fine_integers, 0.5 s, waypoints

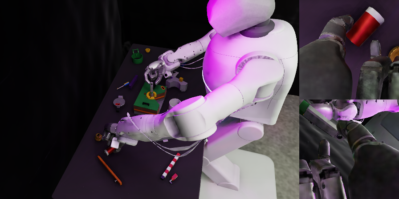R 421 -16 148, -15 95 -27, -99 -15 0, 25, tips -48 -76 200, -46 -108 198, -28 -77 98, -6 -78 91, 12 -85 82. L 538 346 36, 31 41 -86, 79 -62 -1, 42, tips -51 71 198, -49 123 198, -26 79 99, -6 81 93, 13 87 83. Camera 227 890 994, 16 -67 -72, -97 -22 0
42122,-1640,14760,-15317,13161,11709,2524,-4845,-7633,19961,-4570,-10840,19813,-2796,-7712,9801,-640,-7763,9148,1235,-8467,8167,53846,34615,3592,-25372,-12282,-6883,4240,-5100,7104,19779,-4903,12266,19779,-2631,7932,9908,-607,8148,9346,1280,8659,8312

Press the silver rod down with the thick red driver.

42129,-1643,14743,-15316,13164,11714,2803,-4833,-7659,19953,-4557,-10802,19800,-2796,-7712,9801,-641,-7764,9148,1235,-8468,8167,54390,34973,2025,-25414,-12248,-6919,4463,-5103,7107,19779,-4892,12235,19773,-2631,7932,9908,-607,8148,9347,1280,8659,8312
